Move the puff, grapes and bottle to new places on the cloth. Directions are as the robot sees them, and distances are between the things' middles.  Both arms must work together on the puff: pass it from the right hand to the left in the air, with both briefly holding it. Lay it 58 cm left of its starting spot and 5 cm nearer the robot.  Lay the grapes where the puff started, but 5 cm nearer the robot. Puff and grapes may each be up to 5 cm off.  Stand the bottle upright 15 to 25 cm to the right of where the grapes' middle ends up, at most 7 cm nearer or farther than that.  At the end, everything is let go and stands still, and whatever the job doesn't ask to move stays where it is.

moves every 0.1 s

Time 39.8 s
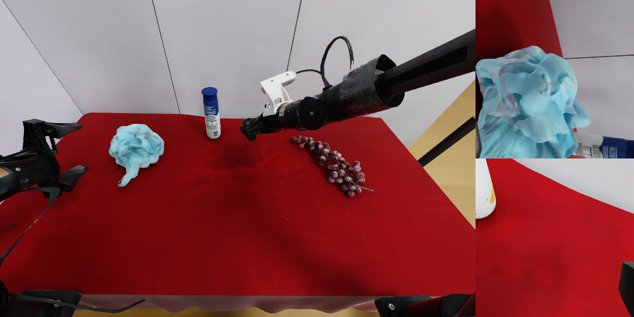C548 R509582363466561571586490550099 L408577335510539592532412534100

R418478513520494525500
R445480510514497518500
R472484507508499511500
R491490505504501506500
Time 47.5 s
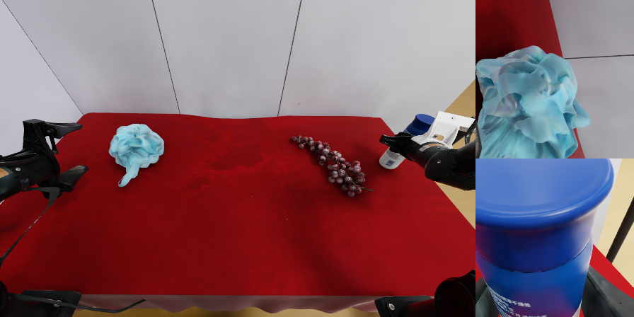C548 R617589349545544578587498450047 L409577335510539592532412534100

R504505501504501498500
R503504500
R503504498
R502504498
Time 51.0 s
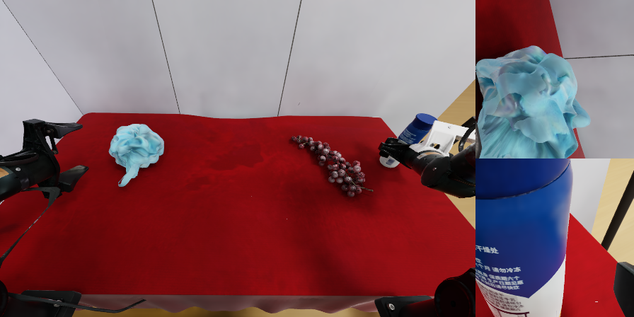C548 R619594346547547575585497448096 L409577335510539592532412534100

R497482511507498498507
R497483510506498498500
R498486509505498499500
R498490507504499499500
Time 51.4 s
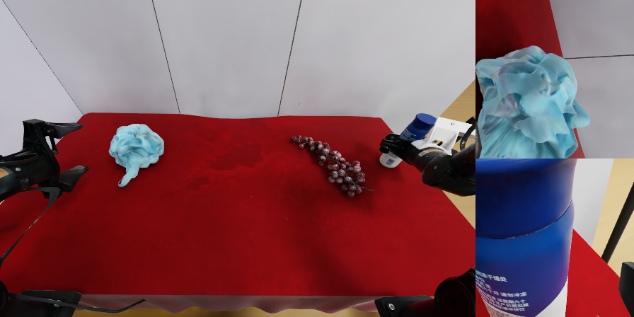C548 R619591348547543577586497449099 L409577335510539592532412534100

R498495504
R499498501
R496495491498500501500
R492490482496500502500
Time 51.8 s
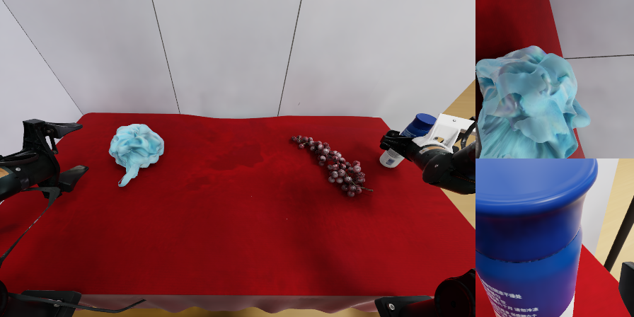C548 R618588348547541578586498449099 L409577335510539592532412534100

R488490473494500503500
R486494469492500504500
R486492467491500504500
R485488467491500504500
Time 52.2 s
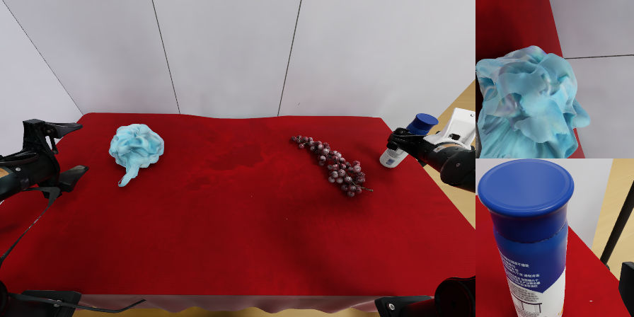C548 R614580340546545577586498450099 L409577335510539592532412534100

R484483464490500504500
R483480462490500505500
R483480460490500505500
R482480460490501505500
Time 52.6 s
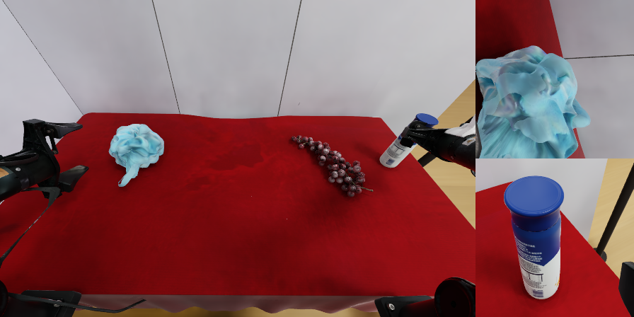C548 R608569330544550574587498450099 L409577335510539592532412534100

R487492471492501504500
R493504482493500503500
R496510491495500502500
R498510494496500502500
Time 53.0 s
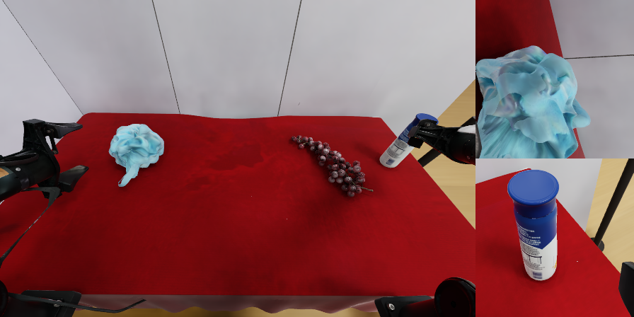C548 R606566325543554572587498450099 L409577335510539592532412534100

R499509495496500501500
R499509495497500501500
R499507496
R499505497
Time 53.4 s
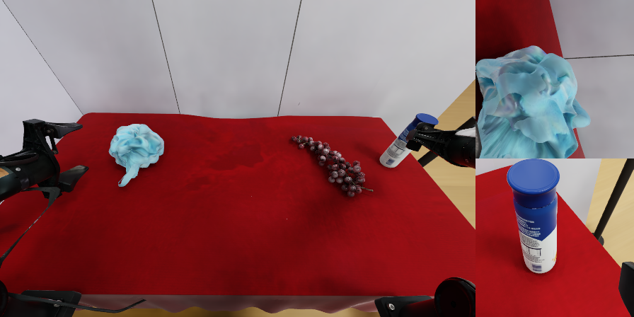C548 R605568324542556571587498451099 L409577335510539592532412534100

R500502499
hold
hold
hold
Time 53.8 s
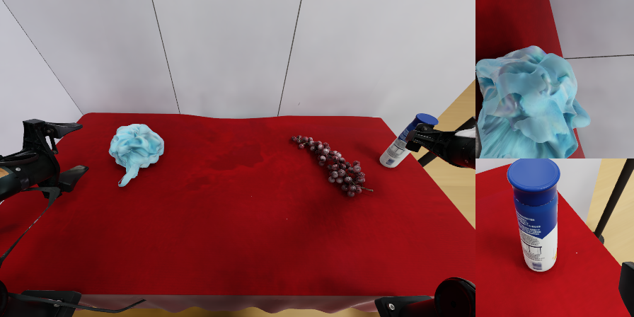C548 R605568324542556571587497451099 L409577335510539592532412534100

hold
hold
hold
hold
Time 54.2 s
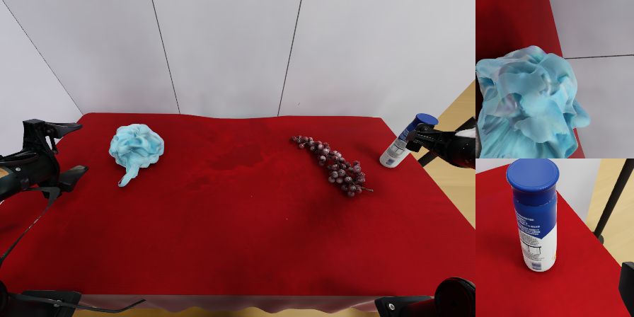C548 R605568324542556571587497450099 L409577335510539592532412534100

hold
hold
hold
hold
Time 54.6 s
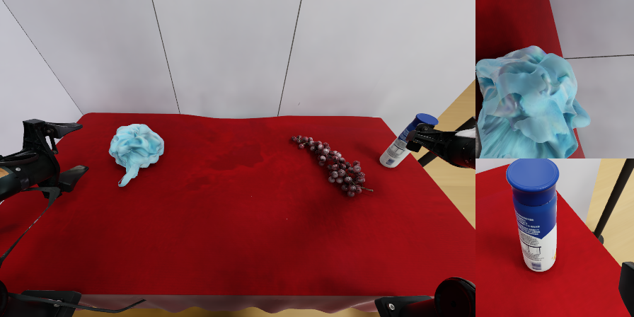C548 R605568324542556571587497450099 L409577335510539592532412534100

done
